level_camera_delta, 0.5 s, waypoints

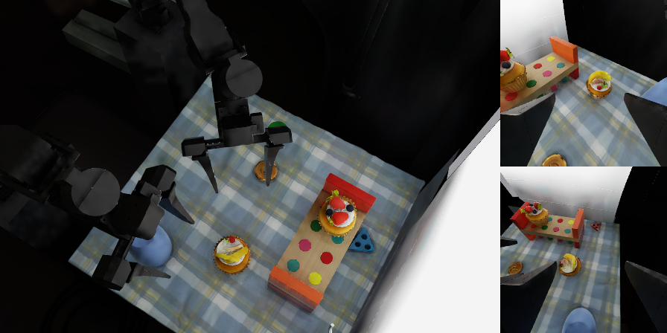R -114 731 188, 72 64 -27, -35 0 -94, 85. L -15 800 319, 12 51 -85, -99 -1 -15, 86. Camera 932, 0 92 40, 100 0 0

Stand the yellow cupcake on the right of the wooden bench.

R441491480500522500501 L482531437497511500500
